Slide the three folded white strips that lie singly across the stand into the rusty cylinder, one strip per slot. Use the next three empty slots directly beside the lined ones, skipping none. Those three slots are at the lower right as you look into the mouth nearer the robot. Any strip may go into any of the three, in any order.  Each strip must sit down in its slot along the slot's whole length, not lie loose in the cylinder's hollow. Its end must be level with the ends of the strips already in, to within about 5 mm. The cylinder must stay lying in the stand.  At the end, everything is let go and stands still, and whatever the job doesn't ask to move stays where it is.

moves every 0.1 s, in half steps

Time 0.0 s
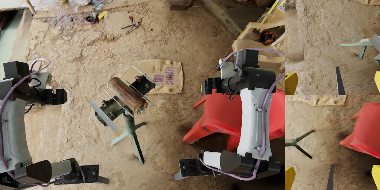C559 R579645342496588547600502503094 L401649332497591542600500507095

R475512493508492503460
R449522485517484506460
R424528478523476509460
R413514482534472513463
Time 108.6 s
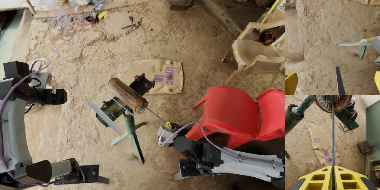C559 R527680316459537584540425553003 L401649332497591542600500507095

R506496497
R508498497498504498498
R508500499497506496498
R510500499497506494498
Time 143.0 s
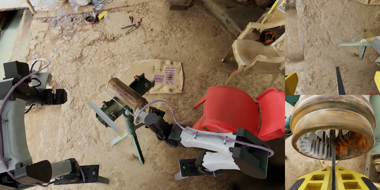C559 R505683337470545584540426554004 L401649332497591542600500507095

R502502502
R502504502
R502502502
R502504502
R502502502
hold
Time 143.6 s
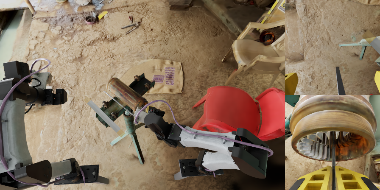C559 R505683337470545584540426554004 L401649332497591542600500507095

hold
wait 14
R502502500498502498524
R502502500498502498524
R500500500500502500514
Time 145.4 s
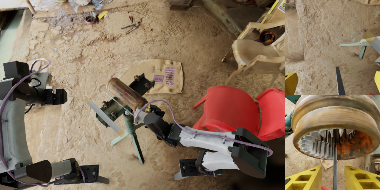C559 R505684337471547584538426555027 L401649332497591542600500507095

hold
R500496500
R500496500
R502496498
R506496497
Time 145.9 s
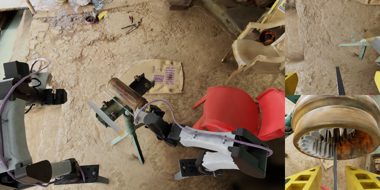C559 R505684337471547584539426555028 L401649332497591542600500507095

R516494488505496507500
R529494478510488511500
R538494469512482514500
R534492465514476516500
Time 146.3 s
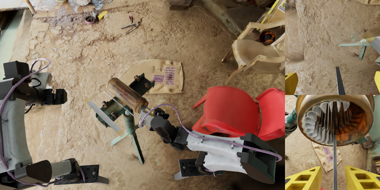C559 R510684334466543584540426554028 L401649332497591542600500507095

R528488468516474516500
R526490468516474516500
R524490466516474516500
R520492469514474514500
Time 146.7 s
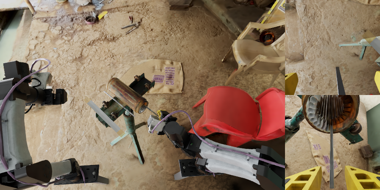C559 R516682329454534582542427553028 L401649332497591542600500507095

R515494474514478510500
R509496479511480507500
R507500479509482505500
R507504481508484503500
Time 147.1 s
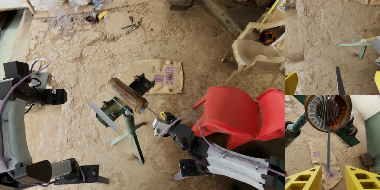C559 R519681327448528581543427553028 L401649332497591542600500507095

R509506481508484503500
R509510481506484501500
R506508485506488499500
R502510486504490497472
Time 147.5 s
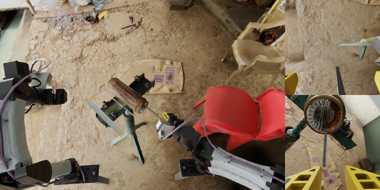C559 R521678325443521579544427552019 L401649332497591542600500507095

R502516486501492494472
R502522488499494492489
R503522490499494492500
R501522492499494494500
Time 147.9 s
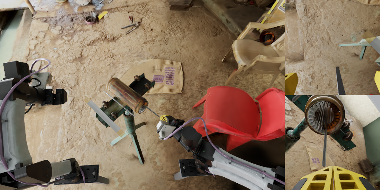C559 R521678324442521579544427552000 L401649332497591542600500507095

R501522492499494494500
R501522492499496494500
R501520494501496494500
R501514496501496494500
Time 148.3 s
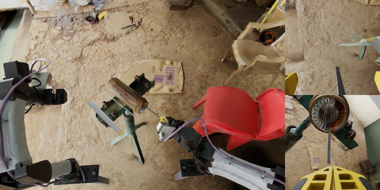C559 R521681323441523578541426553000 L401649332497591542600500507095

R499506496
hold
hold
hold
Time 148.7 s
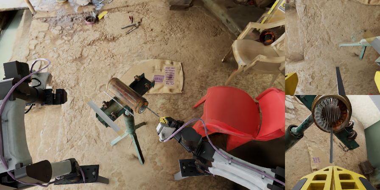C559 R521681323440522577540425553000 L401649332497591542600500507095

hold
R498502502
R497504505
R495504505
R495500507
R495492509
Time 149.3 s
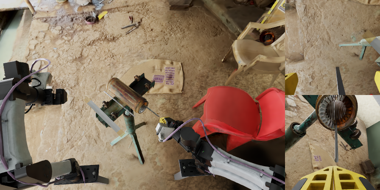C559 R520683323441525576538425554000 L401649332497591542600500507095

R495490509503502506500
R495488507503502506500
R497488505503502506500
R497486505503502506500
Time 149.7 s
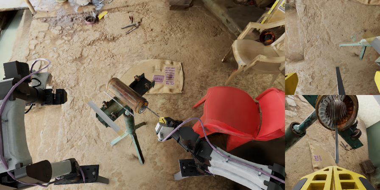C559 R520683324441525576538425554000 L401649332497591542600500507095

R499486504503502506500
R499488504503502506500
R499488504503502506500
R498492502
